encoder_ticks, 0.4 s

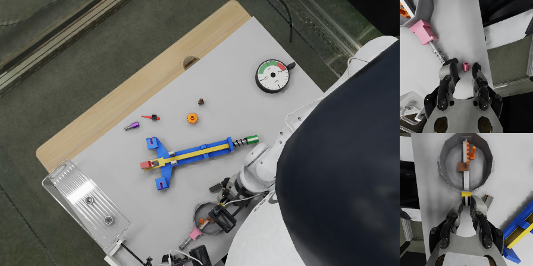R joints -44 -61 -19 -95 -61 -2 36, 144 21 18, -3 46 -89, 99 11 3, 16. L joints 45 -30 25 -103 88 -14 -17, 83 238 14, -9 -31 -95, -95 31 -1, 31. Camera 189 84 1082, 14 -12 -98, -63 -78 0
1551,1352,1828,962,1348,2021,2456,16,2564,1706,2331,874,3046,1891,1852,31

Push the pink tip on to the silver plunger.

1551,1352,1828,962,1348,2021,2456,1,2568,1703,2331,878,3045,1894,1853,31
